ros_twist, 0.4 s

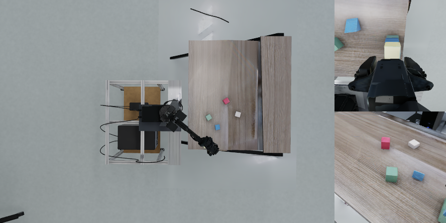R 231 -174 98, -2 2 -100, 3 -100 -2, 50. Camera 55 17 1978, -3 0 -100, 100 1 -3

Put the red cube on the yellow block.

twist: {linear: {x: 0.035, y: 0.091, z: 0.032}, angular: {x: 0.01, y: 0.00, z: 0.31}}
gripper: {position: 0.051}
